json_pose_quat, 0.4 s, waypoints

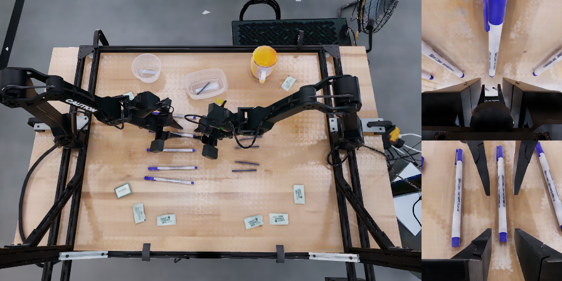R 19 38 30, 9 76 -65, 99 -12 0, 20. L 25 100 31, -8 -76 -65, 99 -11 0, 23. Camera -309 -17 972, 31 1 -95, 1 -100 -1
{"right": {"position": [0.019, 0.038, 0.030], "rotation": [0.279, -0.678, -0.603, -0.314], "gripper": 0.020}, "left": {"position": [0.025, 0.100, 0.031], "rotation": [0.279, 0.676, 0.607, -0.312], "gripper": 0.023}}

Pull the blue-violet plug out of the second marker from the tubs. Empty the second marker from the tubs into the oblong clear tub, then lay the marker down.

{"right": {"position": [0.021, 0.039, 0.006], "rotation": [0.279, -0.677, -0.603, -0.315], "gripper": 0.021}, "left": {"position": [0.026, 0.093, 0.006], "rotation": [0.280, 0.675, 0.606, -0.315], "gripper": 0.024}}
